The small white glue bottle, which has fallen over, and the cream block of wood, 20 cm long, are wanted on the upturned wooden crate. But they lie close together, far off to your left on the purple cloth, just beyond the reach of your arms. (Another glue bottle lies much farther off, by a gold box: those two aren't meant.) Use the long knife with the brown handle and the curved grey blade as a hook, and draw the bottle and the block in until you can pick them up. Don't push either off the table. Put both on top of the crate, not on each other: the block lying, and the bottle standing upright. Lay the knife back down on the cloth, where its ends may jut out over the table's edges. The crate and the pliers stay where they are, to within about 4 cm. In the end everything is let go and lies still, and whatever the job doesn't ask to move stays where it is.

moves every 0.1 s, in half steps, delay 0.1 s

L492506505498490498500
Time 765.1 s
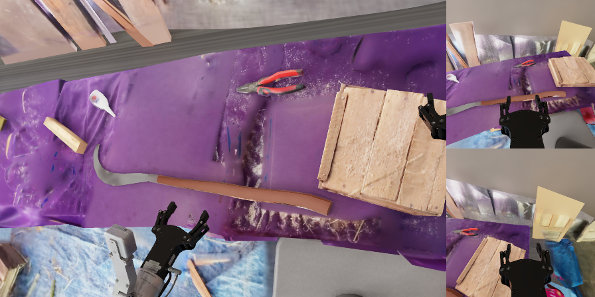C560 R511658296497557582600500504070e510620163 L391661255517556581597504477070e358593132

L483512509498478496500
L479518513496468494500
L477522515497464492500
L475522518497462492500
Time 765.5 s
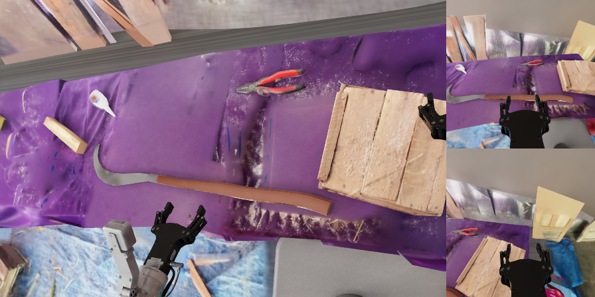C560 R511658296497557582600500504070e510620163 L386664257504558582600501494070e365597132

L475524518497460492500
L477522521497460492495
L477522519497462492495e534538528
L477520521497462492495e520538535
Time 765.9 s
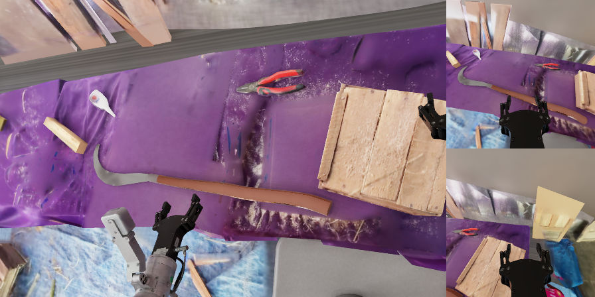C560 R511658296497557582600500504070e510620163 L380669260483561578597497524067e378604135

L476520522496464494500
L478520523499462492500
L477522521499462492500e531536544
L473522520497462492500e517536551
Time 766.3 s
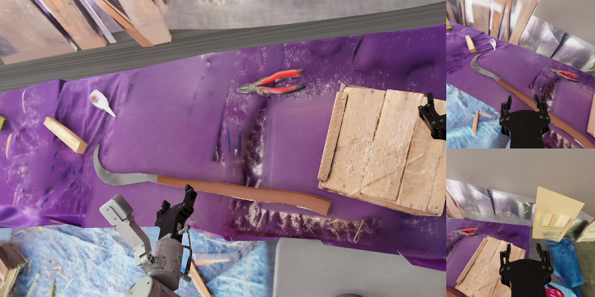C560 R511658296497557582600500504070e510620163 L374674263465564568586493550064e386612142

L474518524496464494500
L476518522499462492500
L475520520499460492500e520532561
L473522520497460492495e506532569
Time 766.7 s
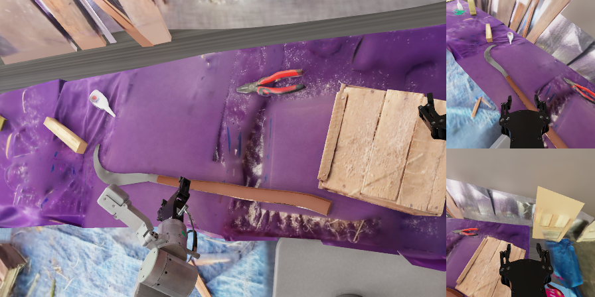C560 R511658296497557582600500504070e510620163 L368679266451568554568491573064e393618153

L474518526498464494495
L474518524498462494495
L474522522497462492500e505522576
L474520522497462492500e489520579
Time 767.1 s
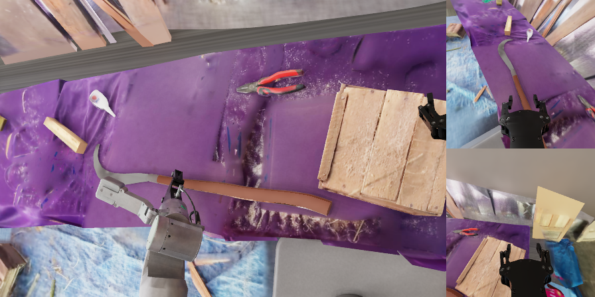C560 R511658296497557582600500504070e510620163 L363684268442573536544491589059e396623166

L468516526498462496500
L476516522498468496500
L483514519498474494500
L491506511498486496500e488504535
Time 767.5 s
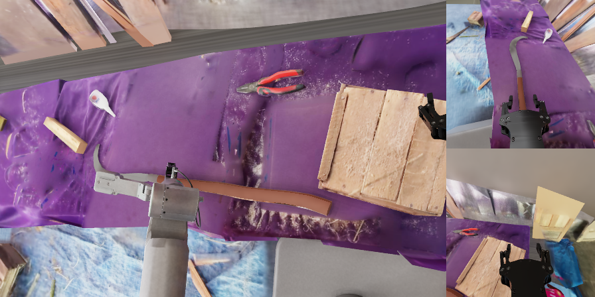C560 R511658296497557582600500504070e510620163 L357688272437575519520492598059e396626180

L498500506e483502513
L496498504
hold
hold
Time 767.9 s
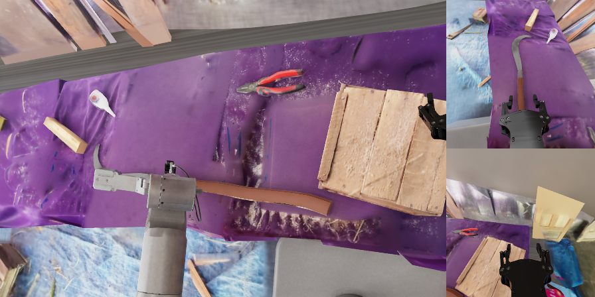C560 R511658296497557582600500504070e510620163 L356689273438576516516492598059e395626184

L500522502502498500493
L500546502502498500493
L500564498498500500490
L498570498498500500493e477502521
L496556498498500500491e473502518
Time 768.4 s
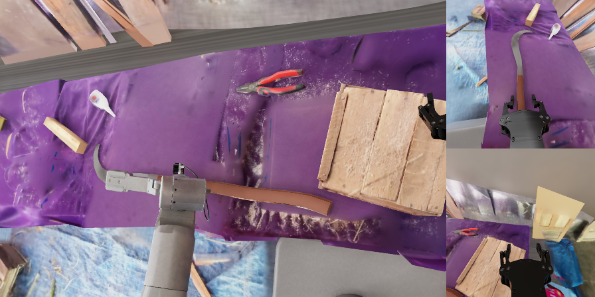C560 R511658296497557582600500504070e510620163 L357698273438577516515491598049e395626186

L494538500500502504494
L500528502500500502493
L502526500
L500512502500500500460e484500507
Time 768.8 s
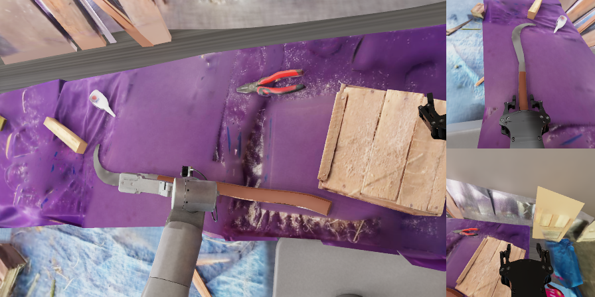C560 R511658296497557582600500504070e510620163 L356706273437576516515492598040e392626189

L500504500500500498461e482500501
L496498502500502500475
L498498502500500502475
L500498502502500502475
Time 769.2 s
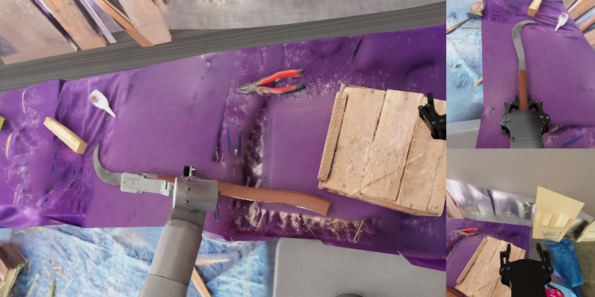C560 R511658296497557582600500504070e510620163 L356708273438577516515492599025e390626190

hold
hold
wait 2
L496470502
L494444502
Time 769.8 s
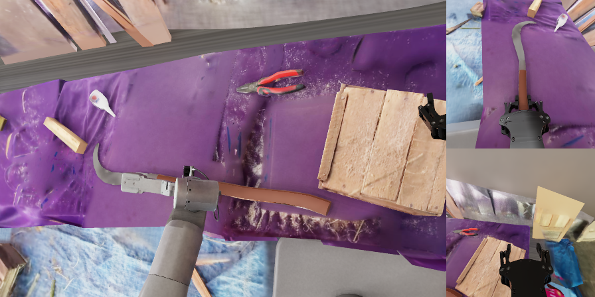C560 R511658296497557582600500504070e510620163 L356707272437576516515492599025e389626189

L480420507502508498490
L467408510502514498490
L437434512500522498490
L417464515498530496490
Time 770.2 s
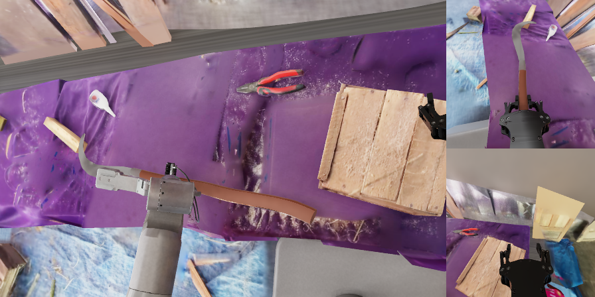C560 R511658296497557582600500504070e510620163 L352692274440577521523491597025e384626183

L403478512496532498490
L403482514498532498490
L405484514498532496490
L403484512496530498490e429476487
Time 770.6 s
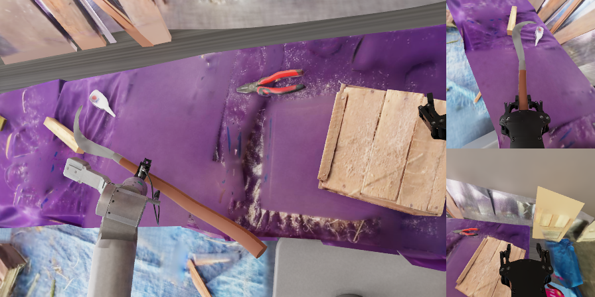C560 R511658296497557582600500504070e510620163 L336688278451581533546491589025e369623178

L403482514496530498490e428472493
L405486514498530496490
L413488510498526498490
L423490507496522498490
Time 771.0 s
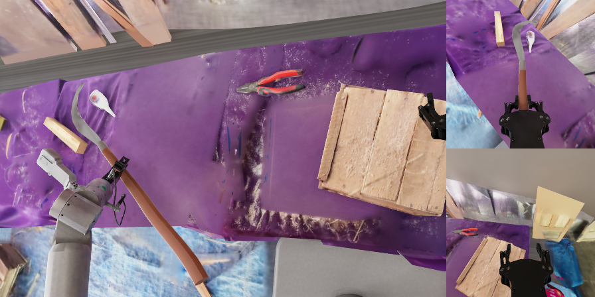C560 R511658296497557582600500504070e510620163 L319686282463583542565491575025e354618177

L458494503498512500490
L478494499
hold
hold
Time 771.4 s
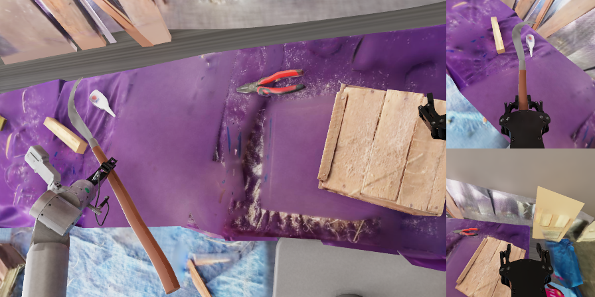C560 R511658296497557582600500504070e510620163 L311685282466583544571492570025e347614177

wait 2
L500520504498498498490
L500542506496498496490
L516542493496498496490
L532532478
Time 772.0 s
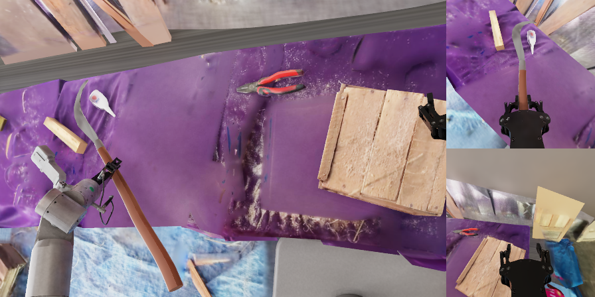C560 R511658296497557582600500504070e510620163 L312690282467585542570491571025e348614178

L549518457498502498490
L558508438
L563500428498504498490
L565498422
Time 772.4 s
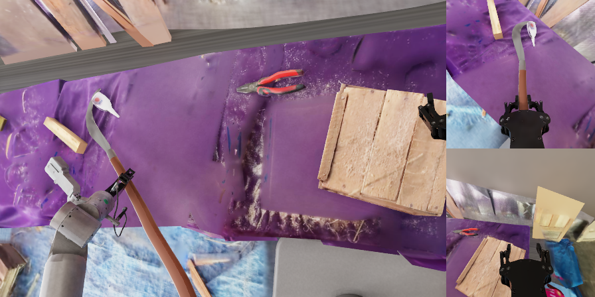C560 R511658296497557582600500504070e510620163 L322693273469585542570491570025e352615170

L565500420500504500490
L565500420
L570502418498504498490
L570502418496506498490
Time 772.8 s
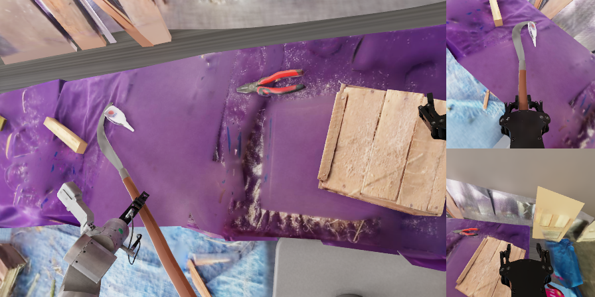C560 R511658296497557582600500504070e510620163 L335692258470585543572491569025e356611155

L568500418498506500490
L570500418
L572502417496504498490
L572502417496506498490
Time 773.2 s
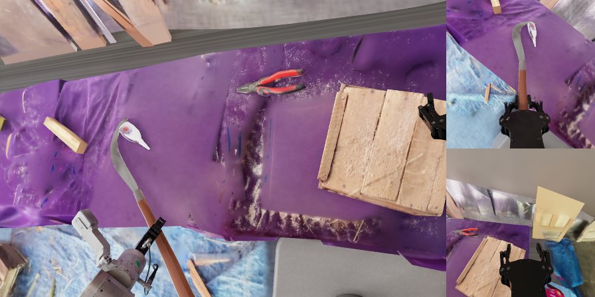C560 R511658296497557582600500504070e510620163 L348692243471585543574491566025e361605142

L561500430
L554502439e527468460
L530500466
L513502487
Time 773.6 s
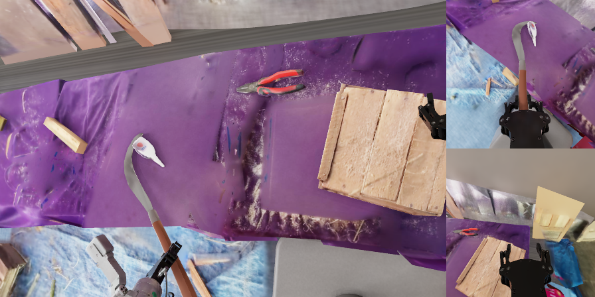C560 R511658296497557582600500504070e510620163 L359692230472586543576492565025e365598133

hold
hold
hold
L485478519504502502490
L470456536508502505490
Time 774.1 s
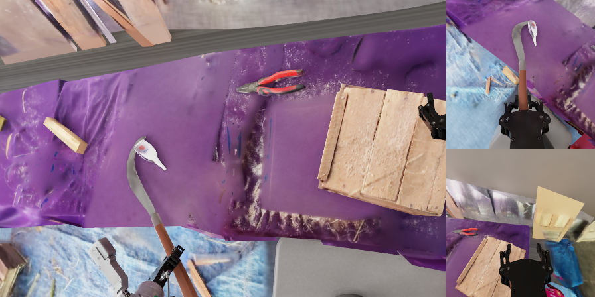C560 R511658296497557582600500504070e510620163 L359691230473586543576492565025e365598133

L434458554508496507490
L410476558504490504490
L394486563502488504490
L390492563502488502490
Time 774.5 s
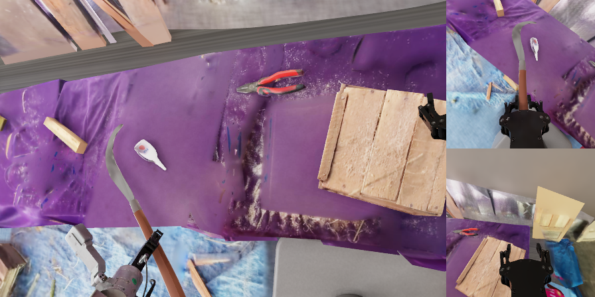C560 R511658296497557582600500504070e510620163 L346685240470584545574491567025e362600137

L390494563502488502490
L388494563502488502490
L389494565502488502490
L390494563502488502490
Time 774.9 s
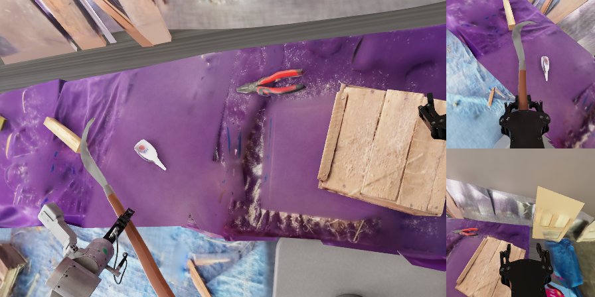C560 R511658296497557582600500504070e510620163 L325685251466584542568491573025e355607148

L392494563502488502490
L390494563502486502490
L392494563502486500490
L392492563502488500490
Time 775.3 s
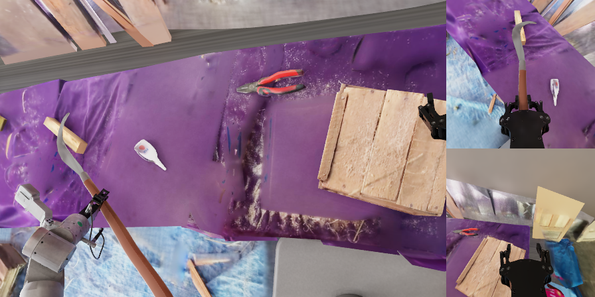C560 R511658296497557582600500504070e510620163 L303685263462584539561491579025e348610163

L390492563500488502490
L392492563500486502490e471494602
L410492556502488500490
L425492547502490500490
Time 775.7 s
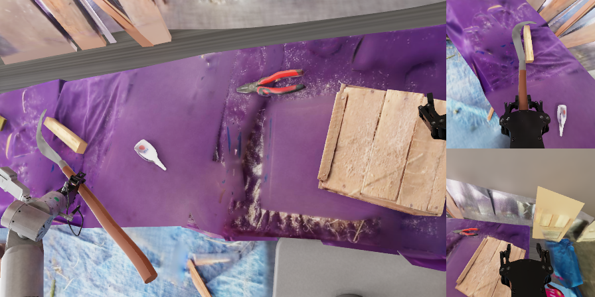C560 R511658296497557582600500504070e510620163 L282685274458584535554491584025e342610180

L456494525
L483494511
hold
hold
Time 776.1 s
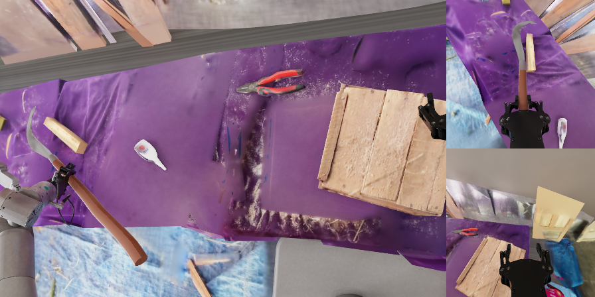C560 R511658296497557582600500504070e510620163 L275685279457583534551491585025e340608189

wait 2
L498520504498500498490
L498542506498500496490
L514544495498498496490
L529536484496498496490
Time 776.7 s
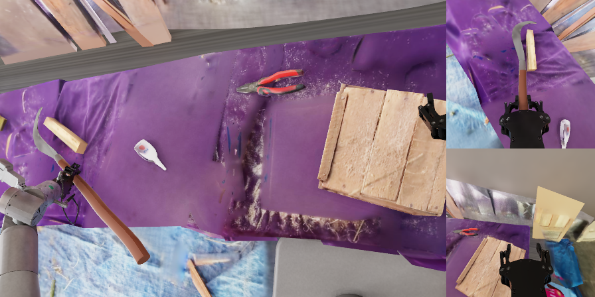C560 R511658296497557582600500504070e510620163 L275690279459584534551491585025e340609191

L556522472
L575508463500496498490
L589502462500494498490
L597502460500494498490
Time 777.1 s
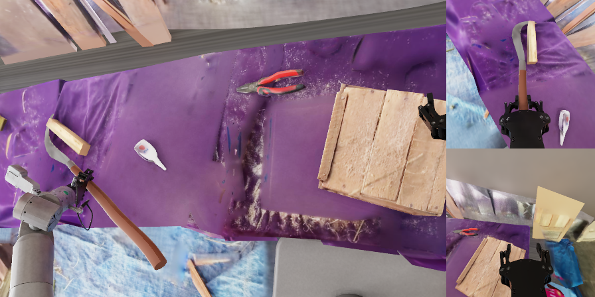C560 R511658296497557582600500504070e510620163 L287693274459585532549492587025e345613185

L599500462500494498490
L599500462500494498490
L599500462500492498490
L601500463500492498490
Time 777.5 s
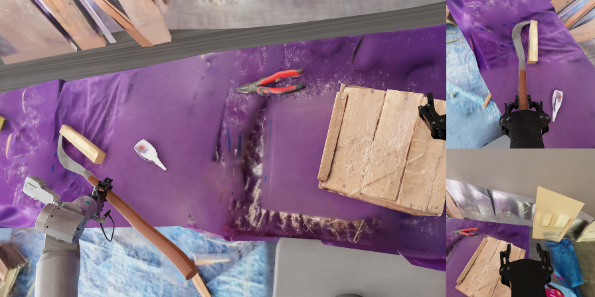C560 R511658296497557582600500504070e510620163 L306692267457586529544491589025e355617173

L603500463500494498490
L601500461500494498490
L601502461500494498490
L601502461498494496490e567506462
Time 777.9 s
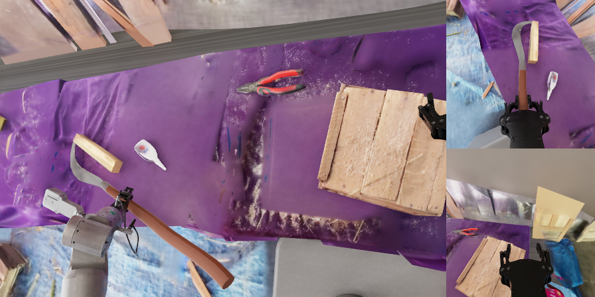C560 R511658296497557582600500504070e510620163 L325691259456586527539491591025e367620165

L603502461498494496490e564502464
L603500463500492496490
L590500466500494498490
L576500471
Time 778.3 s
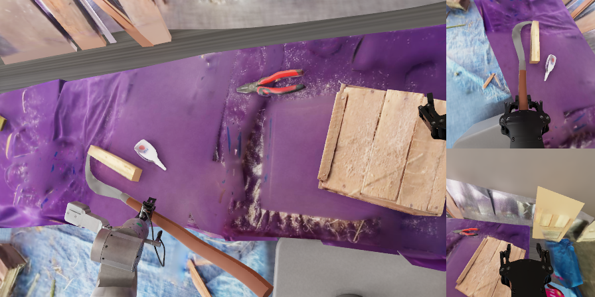C560 R511658296497557582600500504070e510620163 L344691252455586525535491593025e378620159

L543502483e507494486
L517502491e492498495
hold
hold
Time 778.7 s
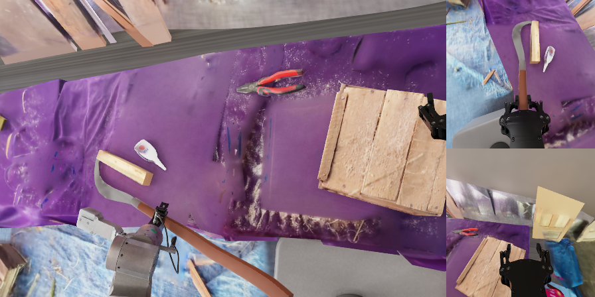C560 R511658296497557582600500504070e510620163 L352691250456586525534491594025e380620156

L502502496
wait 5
L494488504500498502490
L486476505502498506490
L500472530505506510490
